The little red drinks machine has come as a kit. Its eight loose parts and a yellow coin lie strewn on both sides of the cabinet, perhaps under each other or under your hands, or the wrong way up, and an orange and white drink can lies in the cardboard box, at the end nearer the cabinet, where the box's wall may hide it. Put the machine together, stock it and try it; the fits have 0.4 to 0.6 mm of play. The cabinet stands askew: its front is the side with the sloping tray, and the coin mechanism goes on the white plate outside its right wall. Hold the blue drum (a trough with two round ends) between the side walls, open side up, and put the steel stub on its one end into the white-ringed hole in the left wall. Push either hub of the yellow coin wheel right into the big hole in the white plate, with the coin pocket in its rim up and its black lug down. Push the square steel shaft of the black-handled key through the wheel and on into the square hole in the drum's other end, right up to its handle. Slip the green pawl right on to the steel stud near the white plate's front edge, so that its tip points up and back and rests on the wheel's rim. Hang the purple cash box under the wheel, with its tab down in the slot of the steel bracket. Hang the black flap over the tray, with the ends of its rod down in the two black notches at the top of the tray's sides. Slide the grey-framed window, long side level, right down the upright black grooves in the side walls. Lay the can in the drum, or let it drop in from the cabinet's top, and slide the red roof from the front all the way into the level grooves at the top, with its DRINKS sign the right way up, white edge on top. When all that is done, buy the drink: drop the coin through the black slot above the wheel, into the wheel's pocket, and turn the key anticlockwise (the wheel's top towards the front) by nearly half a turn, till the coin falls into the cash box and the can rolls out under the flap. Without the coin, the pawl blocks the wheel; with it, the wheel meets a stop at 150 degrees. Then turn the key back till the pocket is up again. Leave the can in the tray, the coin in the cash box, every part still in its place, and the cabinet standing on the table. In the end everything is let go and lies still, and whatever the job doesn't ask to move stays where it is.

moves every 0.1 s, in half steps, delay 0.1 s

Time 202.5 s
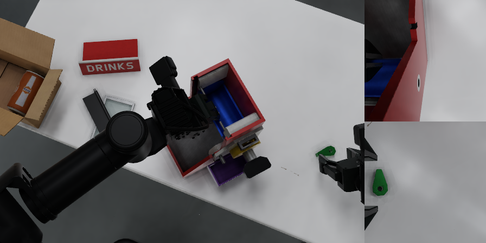C575 R593759298486586549597501526065e603660202 L520743317544587523577450541006e431686252

R496502503
R496502501
R496502499
R494502499
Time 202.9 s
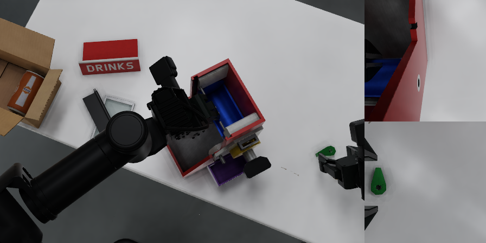C575 R594759298486587548597501526065e603660204 L520743317544587523577450541006e431686252

R494502499
R494500499
R496500499
hold
hold
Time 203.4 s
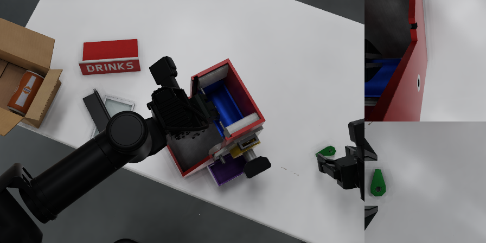C575 R593759298486587548596501526065e601660205 L520743317544587523577450541006e431686252

hold
R496518511
R491536520500498498500
R489542520
R493536516
R498524511
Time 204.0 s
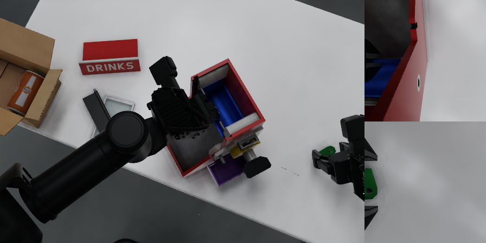C575 R592765302486587548596500527065e596663209 L520743317544587523577450541006e431686252

R499516504
R500508502500500500486
R500504500500500500486
R500502500500500500491
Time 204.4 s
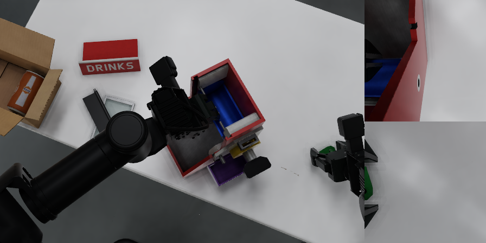C575 R591767303486587548596500527053e594664212 L520743317544587523577450541006e431686252

hold
hold
hold
hold
R500500500500500500484
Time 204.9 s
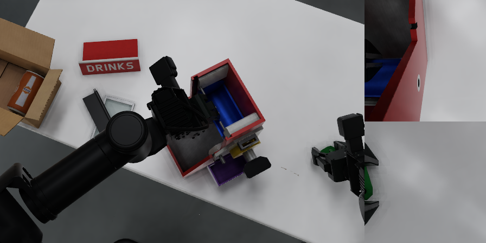C575 R591767303487587548596500527052e593665212 L520743317544587523577450541006e431686252

R500500500500500500484
R500500500500500500489
R500500500500500500491
R500500500500500500491
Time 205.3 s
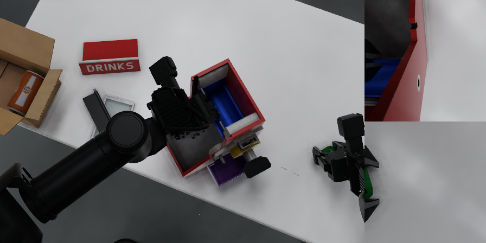C575 R591767303486587548596500527046e594664211 L520743317544587523577450541006e431686252

R500500500500500500491
R500488500
R500478500
R504456501
R505442505
R505458507
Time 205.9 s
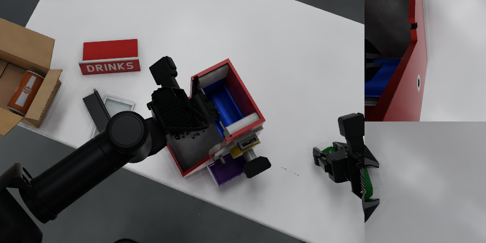C575 R591761302486587547596500527046e597662210 L520743317544587523577450541006e431686252

R503480508
R502496502
R504496501
R504496501
R504496501
R502496502
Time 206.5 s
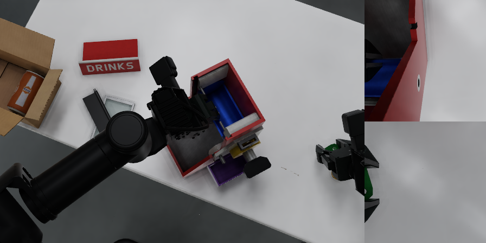C575 R591759303486587547596500528046e599660209 L520743317544587523577450541006e431686252

hold
hold
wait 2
R495494497504504509490
R491488494507510517490
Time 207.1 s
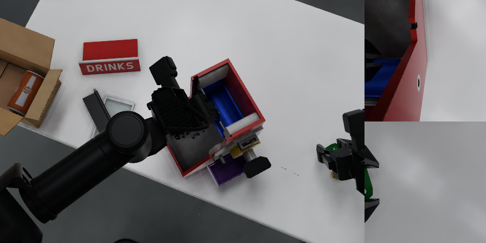C575 R591758303485586549596502526046e600660207 L520743317544587523577450541006e431686252

R483488483509514527490
R472488479512516530490
R466488471512516532490
R462490468510516535490
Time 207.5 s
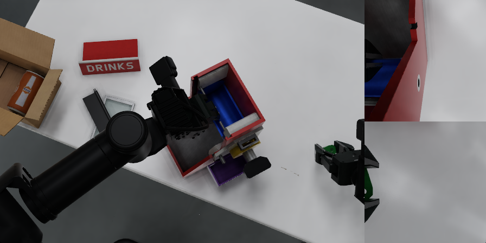C575 R586754300474577558597520517046e603662199 L520743317544587523577450541006e431686252

R457490465508516535490
R453492464508516535490
R450492460508516535490
R448494457508516535490
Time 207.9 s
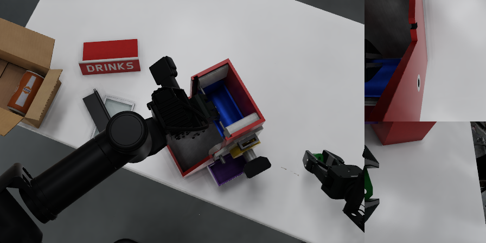C575 R579751295465567566591540508046e605665189 L520743317544587523577450541006e431686252

R445494455506516535490
R443494455506518535490
R444492457506518535490e483530440
R441492454504518536490e479530441
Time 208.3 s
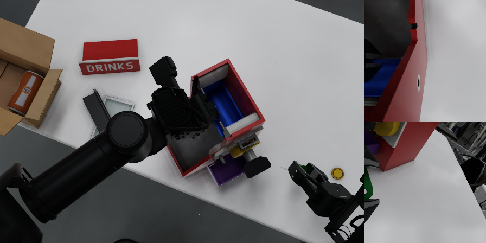C575 R567748287458551575577564500046e604670177 L520743317544587523577450541006e431686252

R441492456502518536490
R441492456502518536490
R444490459504520536490
R444490461504520534490
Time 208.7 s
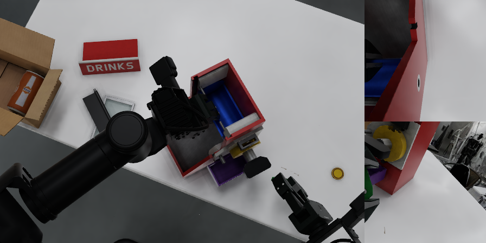C575 R557745280459538583558581492046e600674168 L520743317544587523577450541006e431686252

R441490466502520534490
R442488470502520536490
R444488473502522534490
R447488479500522535490
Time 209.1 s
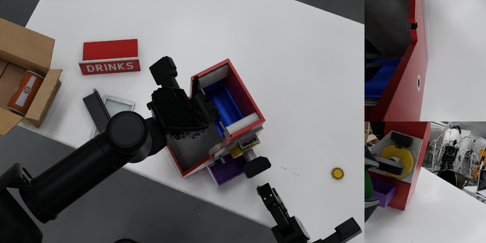C575 R547742275465527590536592487046e594679161 L520743317544587523577450541006e431686252

R449486487500522535490
R454486494502524532490
R460486501502526532490e439534476
R463486507500526533490e433532479
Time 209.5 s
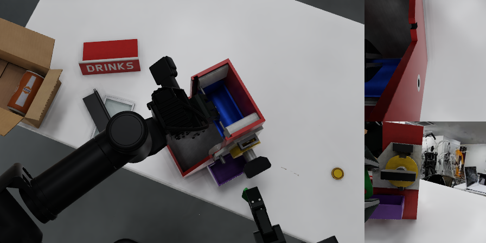C575 R539739274475519595511598483046e584685157 L520743317544587523577450541006e431686252

R472486515499528531490
R477486520501528530490
R480488526501528530490
R485492527499528529490
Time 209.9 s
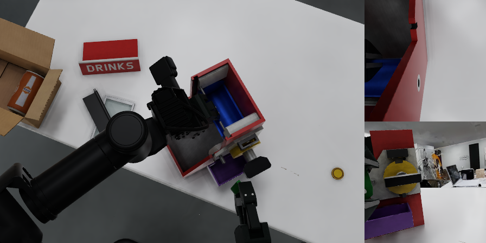C575 R534737278490515598487598483046e573690155 L520743317544587523577450541006e431686252

R491498516499516516490
R492500514500510510490
R495504517499508508490
R489500518501508508490
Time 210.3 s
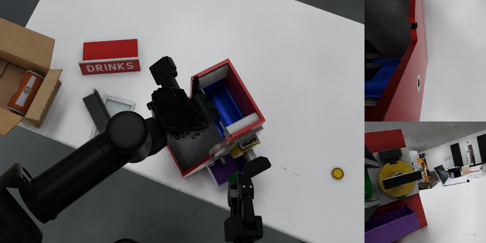C575 R533736282498516599475596484046e565693157 L520743317544587523577450541006e431686252

R495498515501506506490
R494500513
R494500513
R494502513
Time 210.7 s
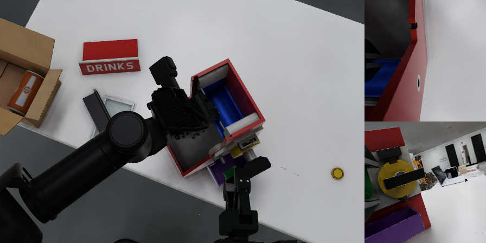C575 R532736285500515599472595486046e562694159 L520743317544587523577450541006e431686252

R492500514
R494502509
R494500503
hold
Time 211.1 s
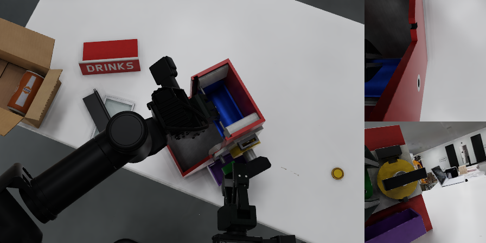C575 R531736286500515599472595486046e561695161 L520743317544587523577450541006e431686252

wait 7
R497500505
R494498509
R496498509
R499496508
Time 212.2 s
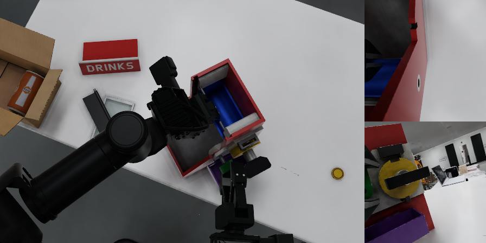C575 R530736287500515599472595485046e560695162 L520743317544587523577450541006e431686252

R499496506
R497496507
R495494507
R497496507
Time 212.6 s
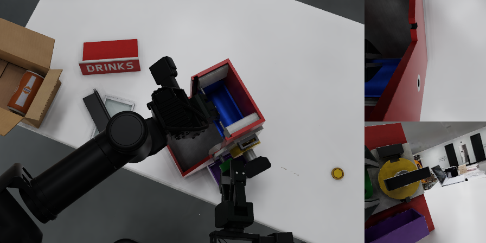C575 R530736288501516599472595485046e560695163 L520743317544587523577450541006e431686252

R497498507e511500514
R497498505e510500512
R498498502
hold
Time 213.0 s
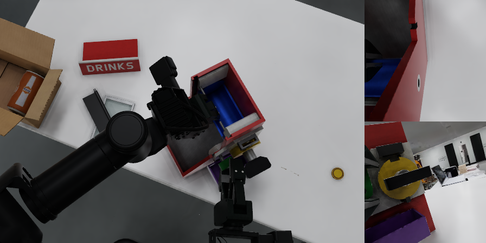C575 R529736289501516599472595485046e561695164 L520743317544587523577450541006e431686252

hold
R497498507
R494498513
R494498511
R494500511
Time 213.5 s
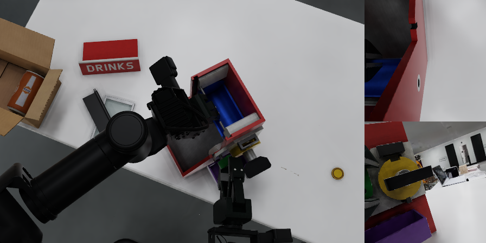C575 R529736290500515599472595485046e560695165 L520743317544587523577450541006e431686252

R494500513
R496500511
R496500509
R494500511e507500519
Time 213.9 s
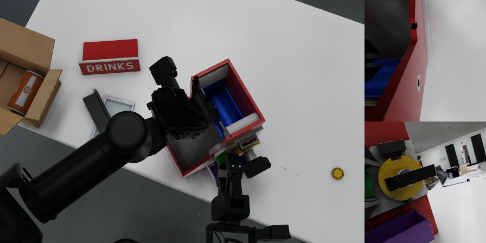C575 R528736292500515599472595486046e560695167 L520743317544587523577450541006e431686252

R497500509e509500517
R497500507
R498500502
hold
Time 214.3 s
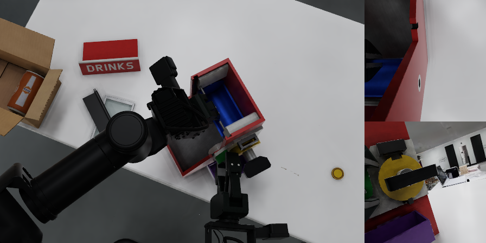C575 R527736292501515599473595486046e560695168 L520743317544587523577450541006e431686252

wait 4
R500500502500500500514
R500500502500500500514
R500500502500500500511
hold
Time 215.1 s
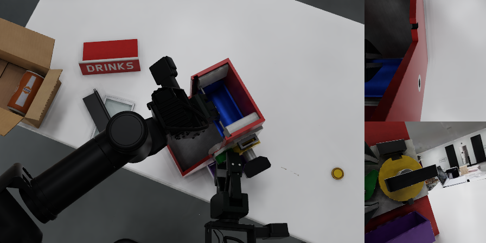C575 R527736293501515599473595486057e560695169 L520743317544587523577450541006e431686252

hold
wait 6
L500500500500500500514
L500500500500500500514
L500500500500500500512
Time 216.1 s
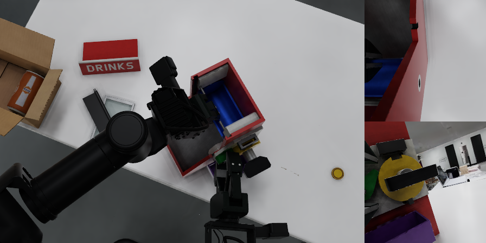C575 R527736293501515599473595486058e560695169 L520743317544587523577450541015e431686252

hold
hold
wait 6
R500498486 L493488497
R499496472 L489476494
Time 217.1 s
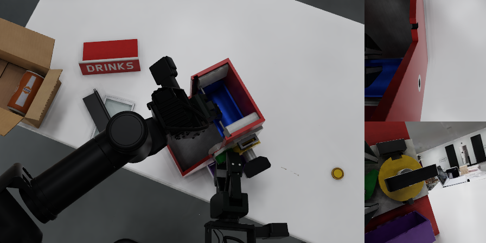C575 R527736292501515599473595486058e561695168 L521742317544587522577450541018e431686252

R500498464501496496500 L476464492
R501498461503494493500 L470458489
R507502468505488485500 L465448488
R508504474509482480500 L463442486
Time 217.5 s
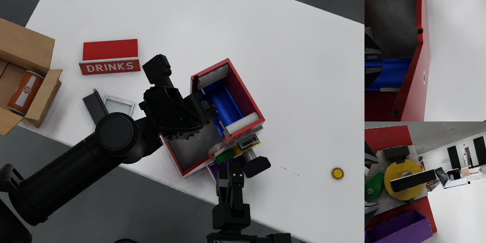C575 R528735286497513599478597487058e564694164 L516733314545587522577450541018e425686250

R509506484507486482500 L472456491
R516508485508484478500 L460466493505498505500
R515508483512478474500 L444466492506500509500
R518510489507486482500 L457476496505500507500
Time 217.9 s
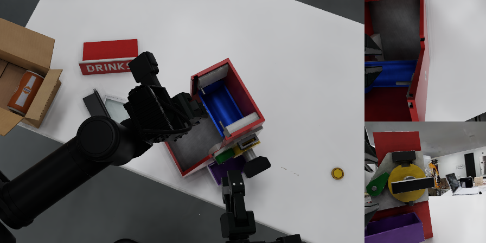C575 R530736282486507599495600492058e571692163 L509724312542587524578451539018e419684249

R515506493503490485500 L454506504504498511512
R513504492505486483500 L440528507505496519512
R522510488506484479500 L424534509506496523509
R515506493504490487500 L454520504502498514500
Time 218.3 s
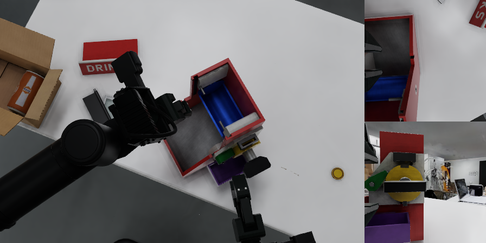C575 R534737281478505598507600496058e577690163 L498727313532590528582458539029e413682248

R513504494504490487500 L454524506502496514513
R515504493505486483500 L443532508503496518513
R525506493507486481500 L428542509502494520509
R515502495504490487500 L454528504500496514500
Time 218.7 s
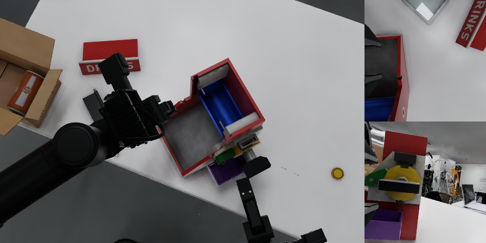C575 R537738280471504596518598501058e582687164 L488732315522592531585466540041e409680247

R515504495504490487500 L454528504500496514513e481484505
R517506495505486483500 L443534508503496518513e477482506
R526506495506484479500 L429542513504496522510
R518504497504490487500 L456528506500498512500
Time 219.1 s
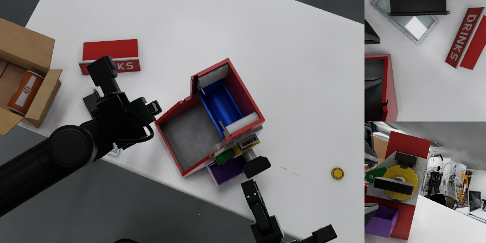C575 R540739279463505593528596506058e586685166 L478738316511594533587475542053e405678247

R518504499502490487500 L456528504500496512507
R518506497503486483500 L445536508501496518506
R530506499506486479500 L430546508502494522505
R520504498503490485500 L456528504500496514500
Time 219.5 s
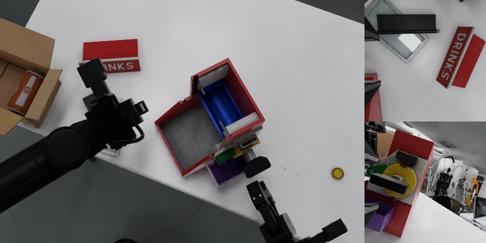C575 R543739279458506590536593511058e590683167 L470744318502594534588482543059e404677247

R518506499501490486500 L458528503500496512500
R522508498503486481500 L445538510501496518500
R531508501504484479500 L433546510502496520500
R537508503504482475495 L441546513504496520500
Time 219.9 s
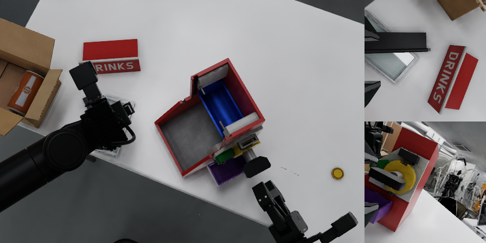C575 R547741279451509587546587517058e594680169 L460750319491593535589492546060e403677247

R543510504503478469495 L446548514504494520500
R550510505504478467495 L471532507500496510500
R550510507502478467500e522480518 L492510501
R548514508500478467500
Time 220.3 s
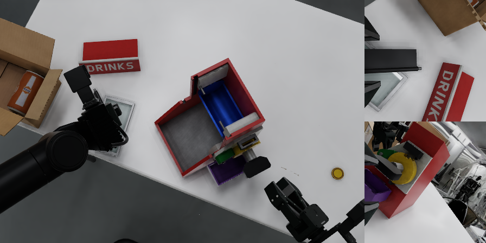C575 R554743279441519578560576527053e599676173 L452758321481591536588500548060e405677247

R555510511503478469500
R555508511500478467500
R553510511498478466500
R553510511498478468500
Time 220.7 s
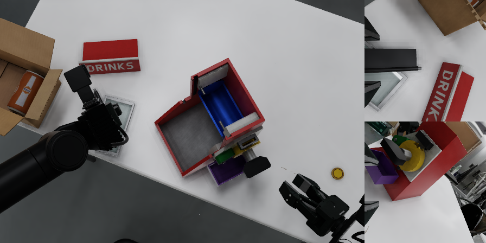C575 R564746280435533568570561538052e602671178 L452758321481592535588500548060e405677247

R553510513498480468500
R553512511496480466495
R549508512494480467495
R549508514494480467500
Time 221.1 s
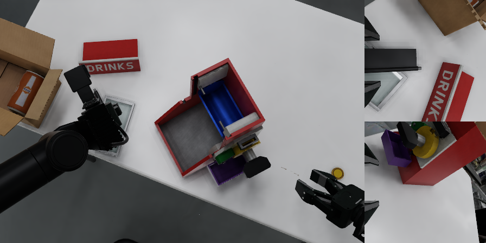C575 R575749282436553555576542549049e605666186 L452758321481592535588500548060e405677247

R549508514494478469500
R547510512492480469500
R545510512492482467500
R541510513492480467500
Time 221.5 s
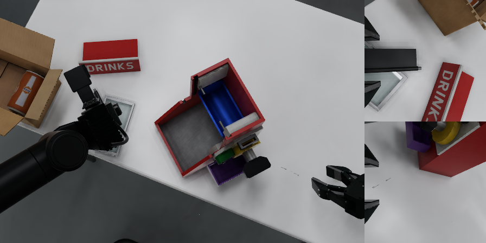C575 R583751284442568545577529557048e607662192 L452758321481592535588500548060e405677247

R539510513490480467500
R539510511490482467500
R537510512490482467500
R519506507493490481500
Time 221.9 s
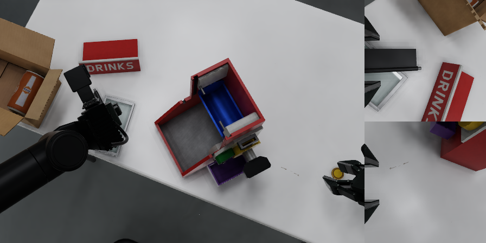C575 R591754286454583532574515566048e606658199 L452758321481592535588500548060e405677247

R516506507493490483500 Le497494509
R523512502490488477500 Le497494509
R515508505492490479500
R511506504495492483500e491502516
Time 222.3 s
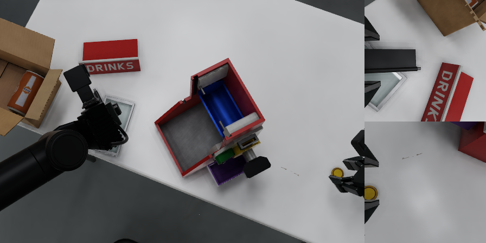C575 R596756287466591523570508571048e604657205 L452757321481591536588500548060e404677248

R511510502493490481500e488504514
R505510503493490483500
R503508504494494489500
R508510501493494485500
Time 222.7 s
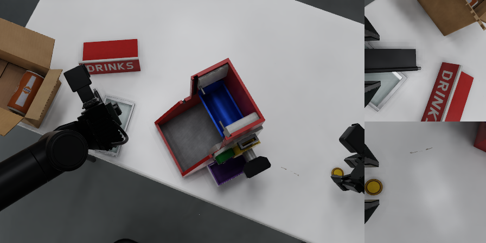C575 R598758288476595517566503575048e602657209 L452758321481592535588500548060e404677248

R508512501493490481500
R502508502496492489500
hold
R504502497
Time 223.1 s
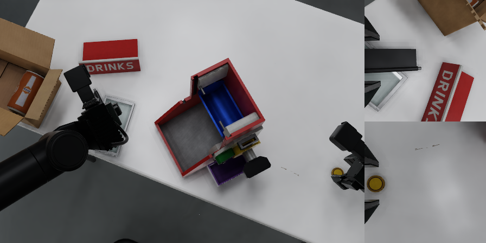C575 R598760288483598514563500578048e600656212 L452758321481592535588500548060e404677248

hold
hold
L496520509
L491538516
L490544514
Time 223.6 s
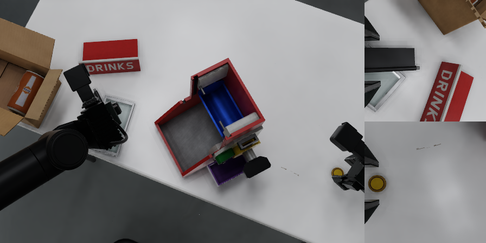C575 R599760288483598513563500578048e600656212 L451761323481591536588499548060e406677249

L494538511
L495526507
L497516505
L500508502500500502487
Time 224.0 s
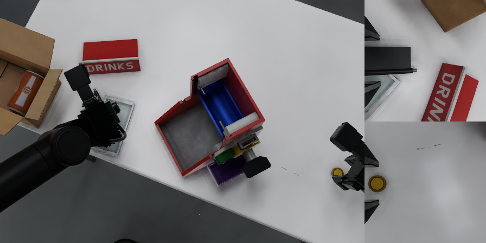C575 R599760288483598513563500578048e600656212 L450766325481591536588500548060e408678250

L502504500500500502487
L502502498500500500491
hold
hold
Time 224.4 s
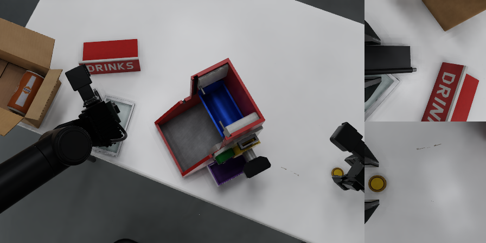C575 R599760288483598513563500578048e600656212 L450767325481591536588500548048e409679250

hold
hold
L500500498500500500484
L500500500500500500484
L500500500500500500488
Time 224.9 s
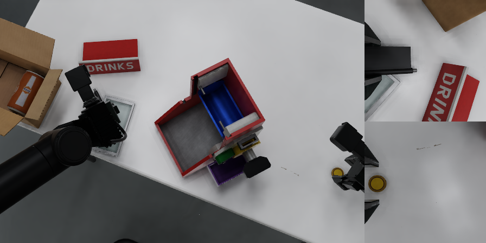C575 R599760288483598513563500578048e600656212 L450767325481591536588500548042e409679250

L500500500500500500491
L500500500500500500491
L500500500500500500491
L500488500
L500478500
L498460502
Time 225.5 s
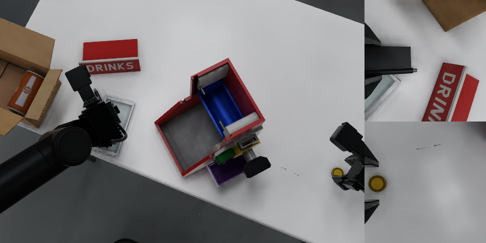C575 R599760288483598513563500578048e600656212 L450765325481591536588500548042e408678250

L498448500
L498464502
L498488500
L497502496
